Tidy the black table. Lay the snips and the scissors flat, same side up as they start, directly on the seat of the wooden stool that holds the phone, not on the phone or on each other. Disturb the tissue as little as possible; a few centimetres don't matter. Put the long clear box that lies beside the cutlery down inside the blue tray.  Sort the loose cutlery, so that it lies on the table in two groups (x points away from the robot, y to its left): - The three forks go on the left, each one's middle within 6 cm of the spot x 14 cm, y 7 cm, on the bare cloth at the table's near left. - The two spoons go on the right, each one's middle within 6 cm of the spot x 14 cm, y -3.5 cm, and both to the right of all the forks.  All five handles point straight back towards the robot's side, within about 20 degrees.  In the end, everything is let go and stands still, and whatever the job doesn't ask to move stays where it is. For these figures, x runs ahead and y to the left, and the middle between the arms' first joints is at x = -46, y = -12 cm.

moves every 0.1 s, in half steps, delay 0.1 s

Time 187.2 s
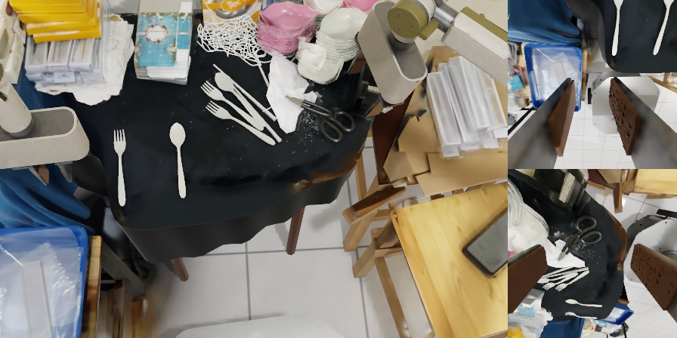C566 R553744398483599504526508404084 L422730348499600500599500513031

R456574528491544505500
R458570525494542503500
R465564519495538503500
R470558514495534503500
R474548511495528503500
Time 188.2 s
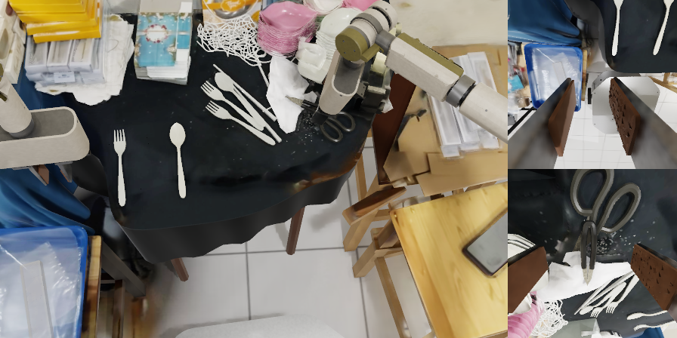C566 R539769407480598506470500405084 L422730348499600500599500513031

hold
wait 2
R498506502500500500460
R495512503500502500460
R495514503500502500470
R495512503500502500484
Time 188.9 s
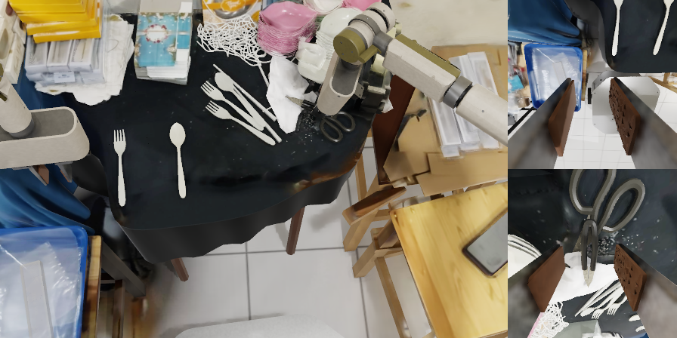C566 R538771407480598506469500405039 L422730348499600500599500513031

R495512503500502500494
R495510503
R498510502
R498510500
R498508500
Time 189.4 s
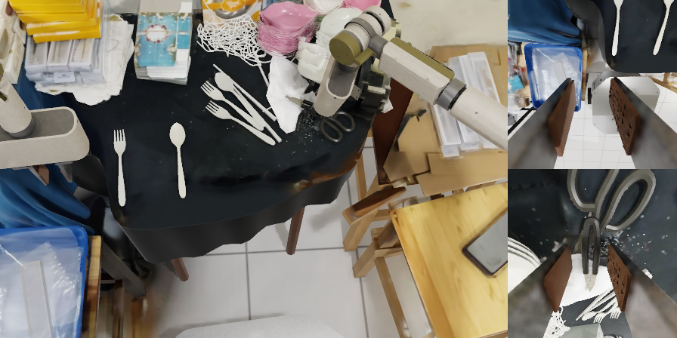C566 R537774408480598506468500405034 L422730348499600500599500513031

R498506500
R500506502
R500506502
R498506500
R498506500
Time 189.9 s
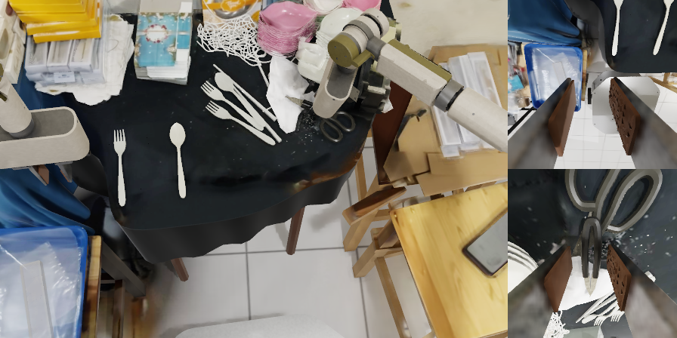C566 R537775408480598506468500405034 L422730348499600500599500513031

R500506500
R500504500
R500504500
R498504500
R500506500
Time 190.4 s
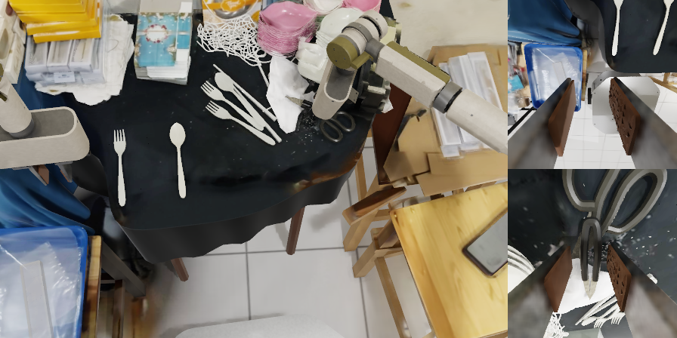C566 R537776408480598506468500405034 L422730348499600500599500513031

R500506502
R498504502
R498504500
hold
hold
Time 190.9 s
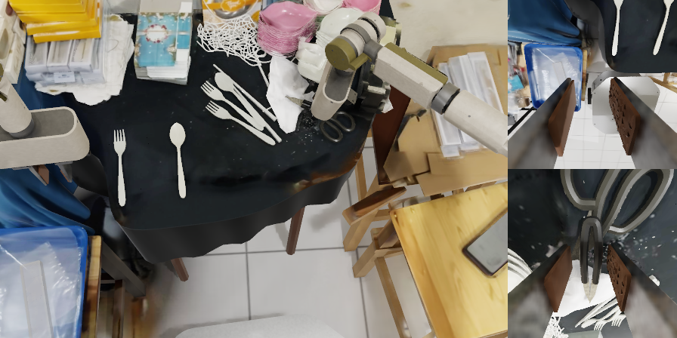C566 R536777408480598506468500405034 L422730348499600500599500513031

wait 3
R500500500500500500495
R500500500500500500495
R500500500500500500493
R500500500500500500493
R500500500500500500493
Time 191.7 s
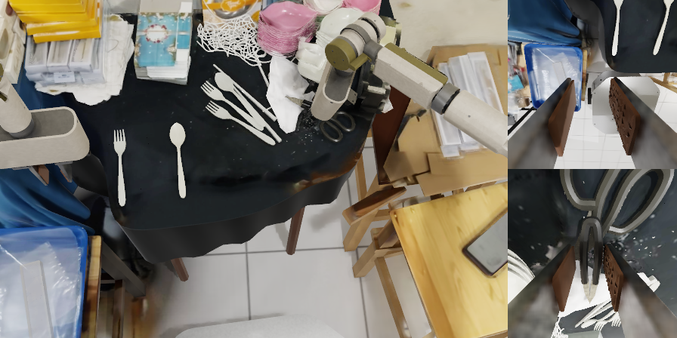C566 R536778408480598506468500405025 L422730348499600500599500513031

R500502500500500500493
R500502500500500500493
R500500500500500500493
R500500500500500500493
R500500500500500500495
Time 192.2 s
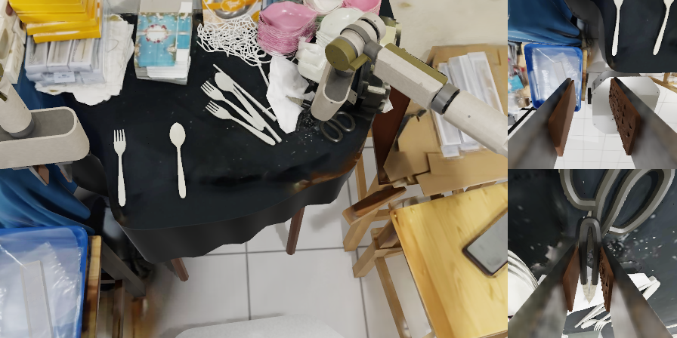C566 R536778408480598506468500405017 L422730348499600500599500513031

R500500500500500500495
R500454500500500500506
R500408500
R525406479501490496500
R553424453501480494500
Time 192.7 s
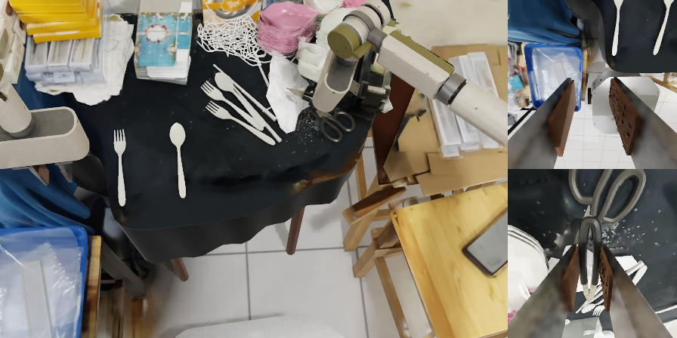C566 R537767407481598506470500405017 L422730348499600500599500513031

R566432446501478494500
R566430446501476494500
R564430446499476494500
R564432446499478494500
R564432444501478494500
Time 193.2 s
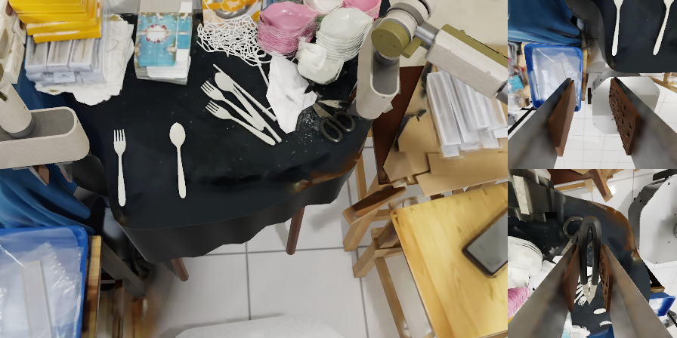C566 R553749392486599501492500400017 L422730348499600500599500513031

R564430444501478494500
R536460471501488496500
R511488495
hold
hold
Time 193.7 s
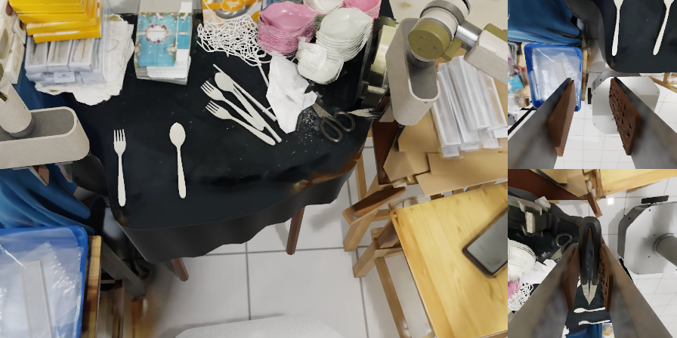C566 R563738383490599500504500400017 L422730348499600500599500513031

R506514503
R522554513497500506500
R548608521497502510500
R580656519497506510500
R610692507497506508500
R637714486497504504500
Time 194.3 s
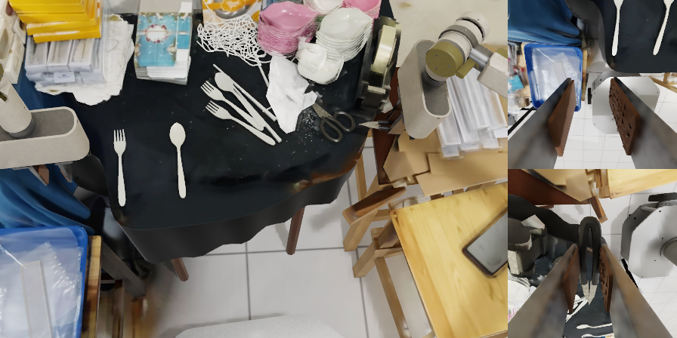C566 R575763388483599499503500400017 L422730348499600500599500513031

R659722461498504498500
R672712439497502494500
R672688420497500492500
R657652416499500490500
R625610424499498490500
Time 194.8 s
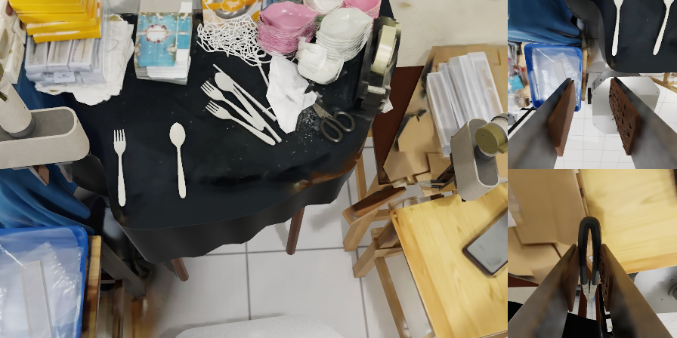C566 R615816377486599500502500400017 L422730348499600500599500513031

R575564450499498494500
R531524478
R507504495
hold
hold
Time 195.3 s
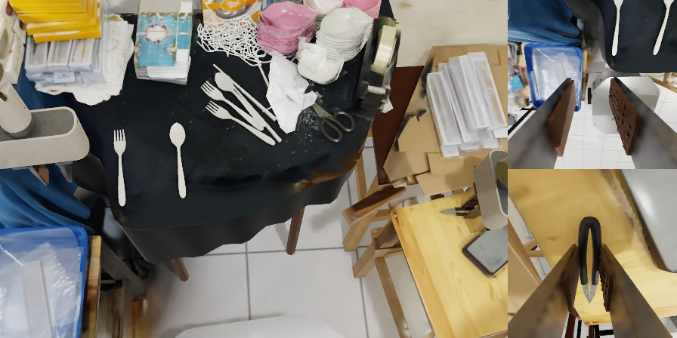C566 R628827368489599500503500400017 L422730348499600500599500513031

hold
R500502500
R500504500
R500506500
R500506500
R500504500
R500504500
R500506500
R500506500
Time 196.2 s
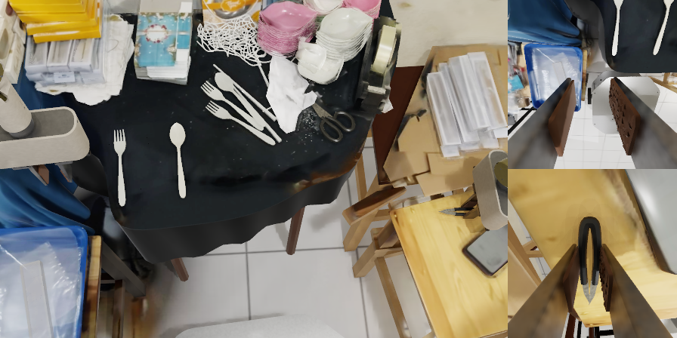C566 R628828369489599500503500400017 L422730348499600500599500513031

R500506500
R500506500
R500506500
R500504500
R500504500
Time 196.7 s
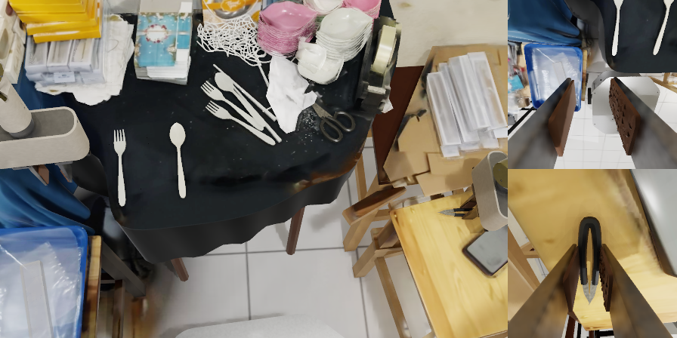C566 R628830369489599500503500400017 L422730348499600500599500513031

R500506500
R500506500
R500500500
hold
hold
R500498500
R500496498
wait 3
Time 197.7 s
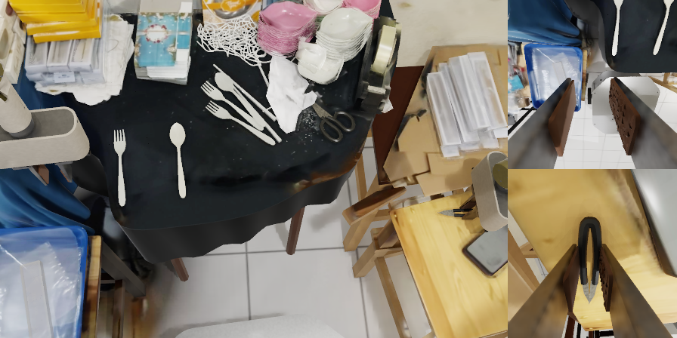C566 R628830368489599500503500400017 L422730348499600500599500513031

hold
R500500500500500500516
R500500500500500500516
R500500500500500500505
hold
hold
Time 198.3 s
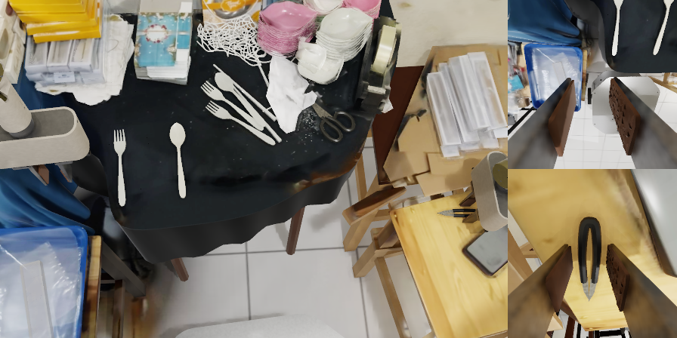C566 R628830368489599500503500400033 L422730348499600500599500513031

hold
R500470500
R500440500
R468430516500514498500
R434432527499528496500
R415432531500530498500
R415432531500530498500
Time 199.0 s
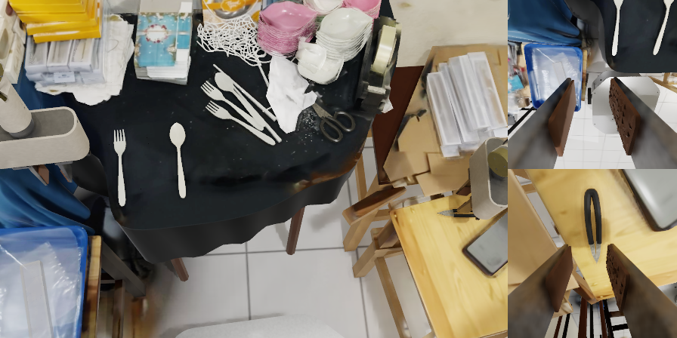C566 R620815371491600500489499401033 L422730348499600500599500513031

R417432531499530496500
R415432533501530496500
R415432531500530498500
R415432529498530498500
R415430531499530496500
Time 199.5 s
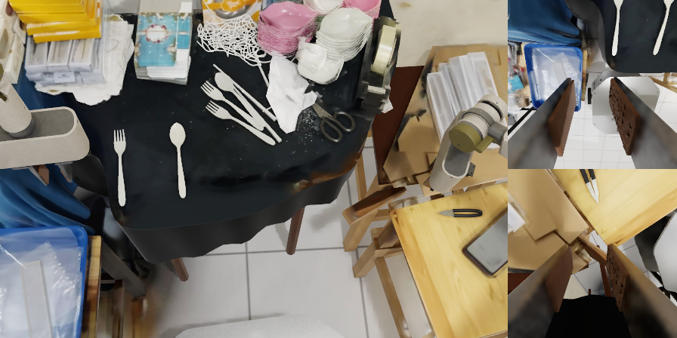C566 R599797378495600501459499409033 L422730348499600500599500513031

R415430531501530496500
R413432531500530498500
R415432529498530498500
R415430529499530496500
R413430529501530496500
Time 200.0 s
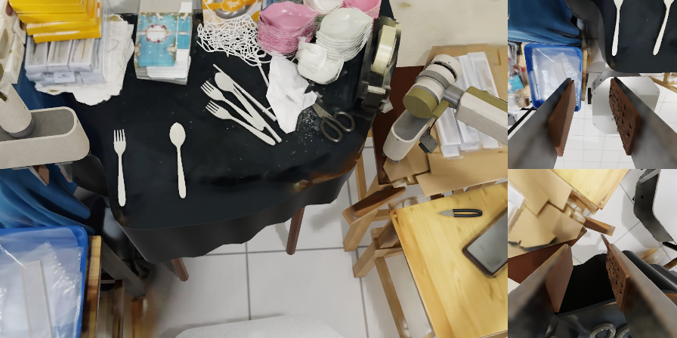C566 R577780386499600500433499426033 L422730348499600500599500513031

R447460517500516498500
R483490506
hold
hold
hold
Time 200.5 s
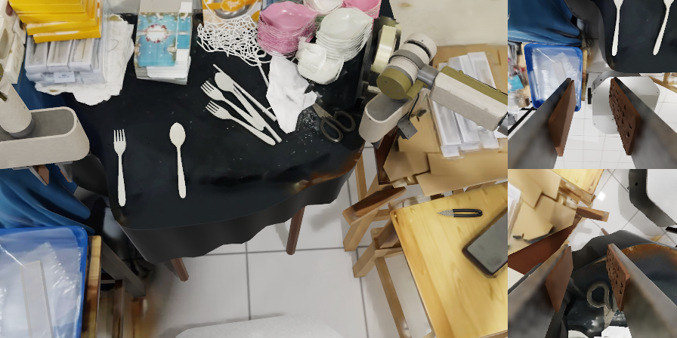C566 R568773389500600500426500433033 L422730348499600500599500513031

R487500506
R455500522
R415502533
R392502534
R398502524
R430500513
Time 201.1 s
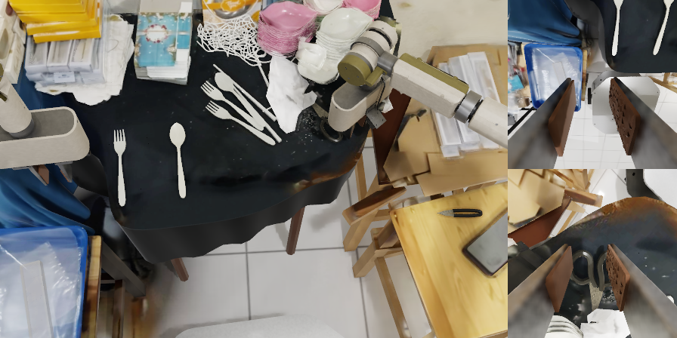C566 R552773395501600500425500433033 L422730348499600500599500513031

R469500504
R494500501
hold
hold
hold
R502500498500498500525
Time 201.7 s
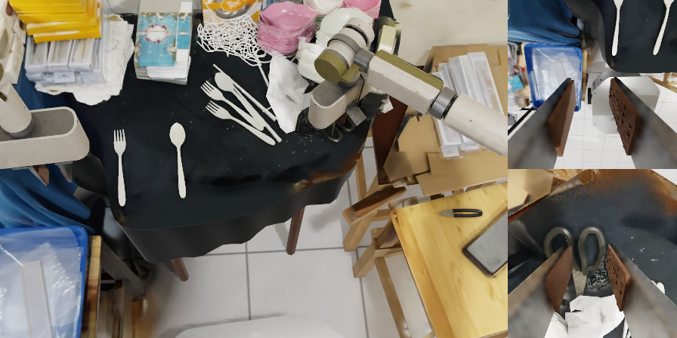C566 R545773396500600500426500433033 L422730348499600500599500513031

R506500499500498500525
R506502501500500500507
R502504500
R498504500
R498506500
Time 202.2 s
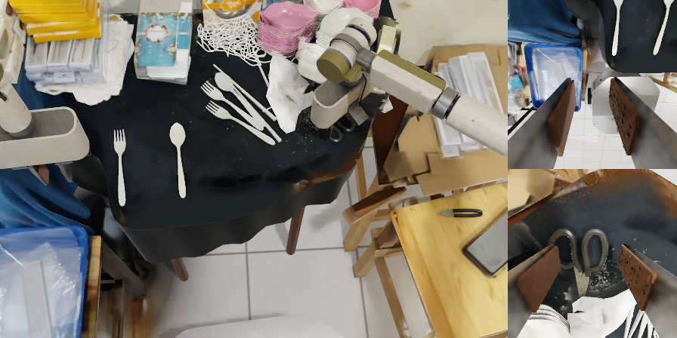C566 R546773396500600500426500433058 L422730348499600500599500513031

R500506500
R500504500
R500504500
R500506500
R500506500
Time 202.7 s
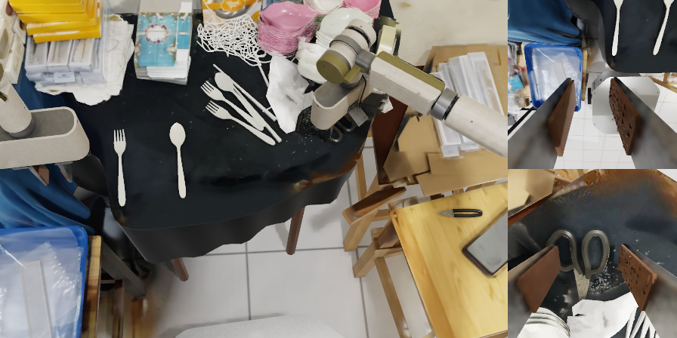C566 R546775396500600500426500433058 L422730348499600500599500513031

R498504500
R498504500
R500506500
R500504500
R500504500
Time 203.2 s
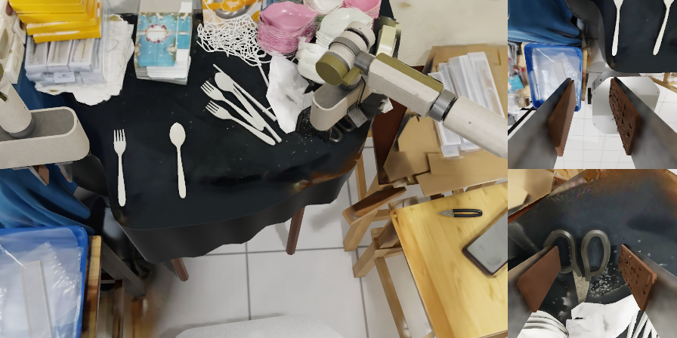C566 R546776396500600500426500433058 L422730348499600500599500513031

hold
hold
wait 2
R498504500
R498506500
R498506500
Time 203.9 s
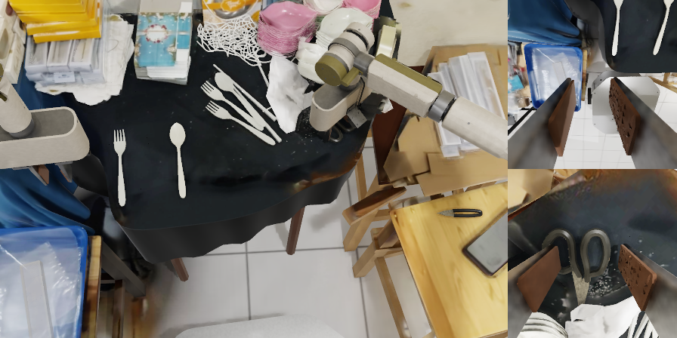C566 R546777396500600500426500433058 L422730348499600500599500513031

R498506500
R498506500
R500506500
R500506500
R500506500
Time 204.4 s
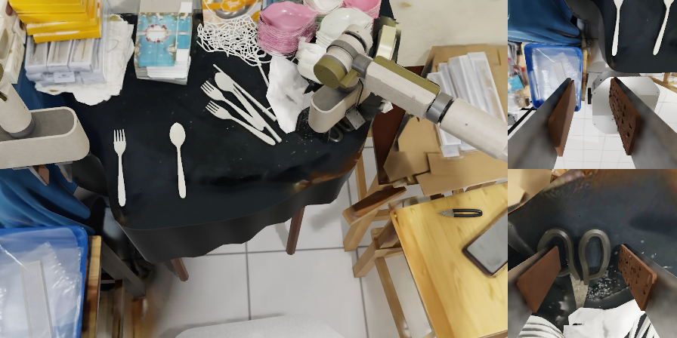C566 R546778396500600500426500433058 L422730348499600500599500513031

R498504500
R498504500
R498504500
R500506500
R500506500
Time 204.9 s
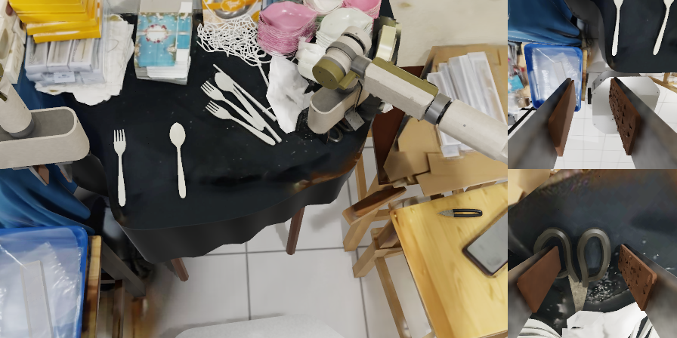C566 R545780396500600500426500433058 L422730348499600500599500513031

R498504500
R498504500
hold
hold
hold
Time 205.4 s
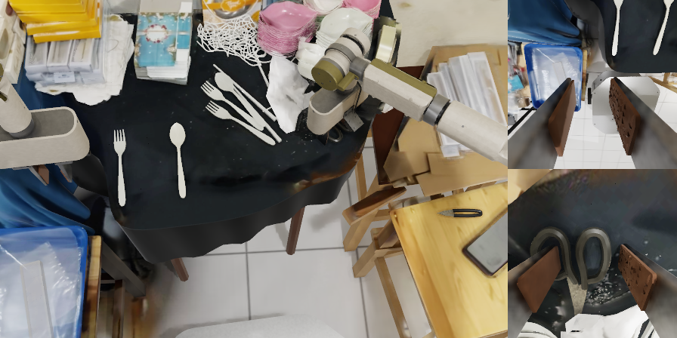C566 R545780397500600500426500433058 L422730348499600500599500513031

hold
R500500500500500500460
R500500500500500500460
R500500500500500500460
R500500500500500500460
R500500500500500500460
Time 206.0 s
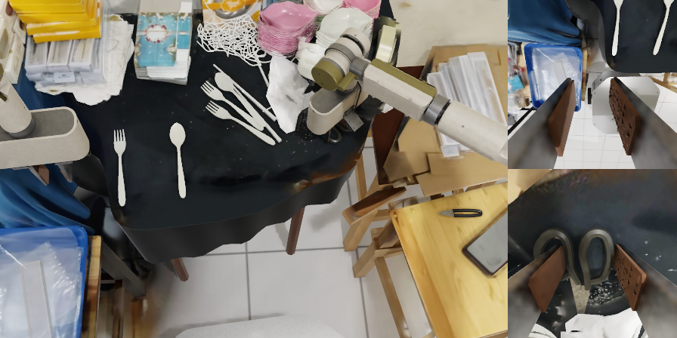C566 R545780397500600500426500433048 L422730348499600500599500513031

R517484482491500491490
R531466466480500483490
R531460464478500481490
R531460464478500481490
R531462464478500481490
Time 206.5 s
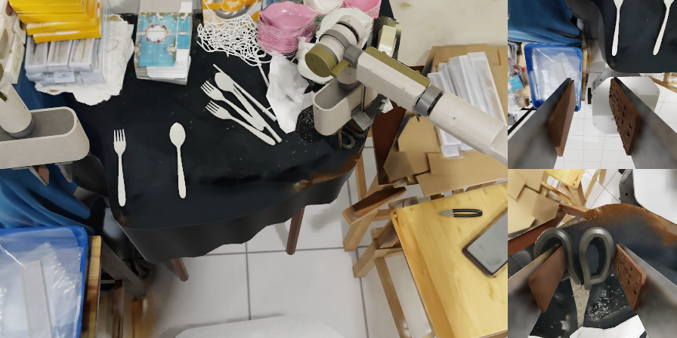C566 R552774390513598486426500433048 L422730348499600500599500513031

R531462464479500479490
R531442462493500493490
R530422460507500507490
R543408467516500514490
R536404471522500519490
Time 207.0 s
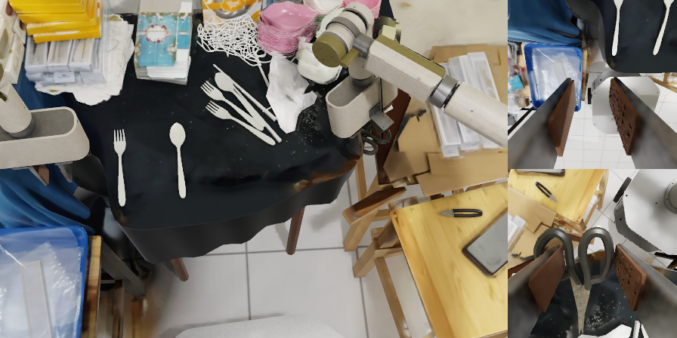C566 R560759379519596479426500432048 L422730348499600500599500513031

R543420465520516515490
R550440458517530510490
R550448456515532508490
R550448456513532508490
R530470476507518505490
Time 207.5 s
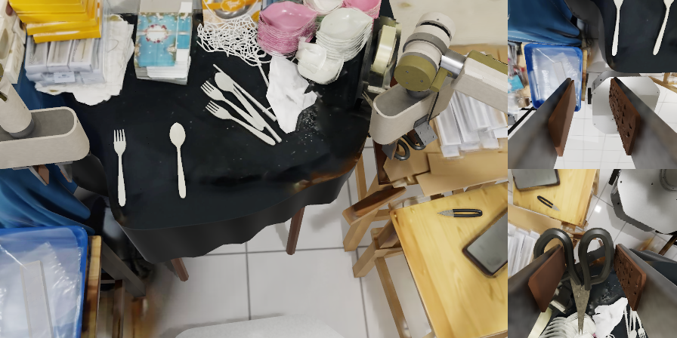C566 R571741368506600493414501449048 L422730348499600500599500513031

R511490495
hold
hold
R504512503
R511544506500504502490
R524584505502508502490
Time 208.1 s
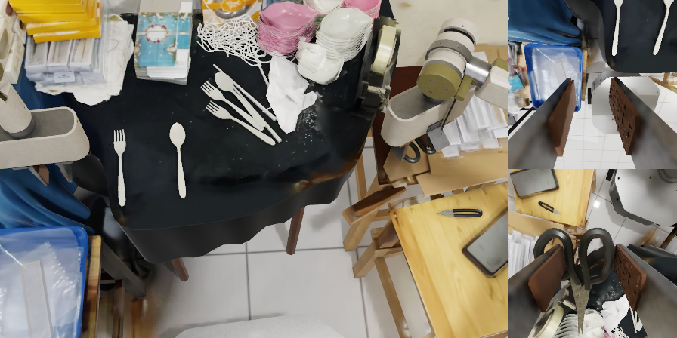C566 R574741367503600496411501454048 L422730348499600500599500513031

R536622499502510502490
R548652488500512502490
R560672472500512502490
R569682453502512500490
R576680434500510500490
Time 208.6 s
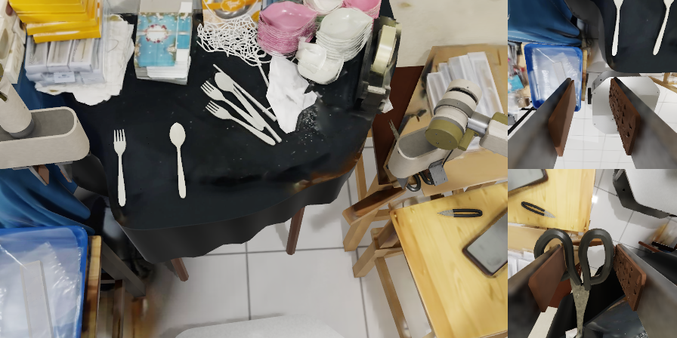C566 R585777365500600499407500462048 L422730348499600500599500513031

R576670413500506500490
R576652401
R569630394
R561606395
R549582406498498498490
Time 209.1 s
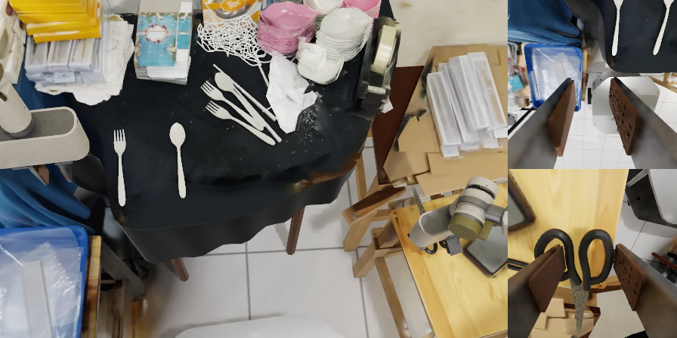C566 R602816344500600501406500466048 L422730348499600500599500513031

R536556426
R520530454
R509512481
R503502496
hold
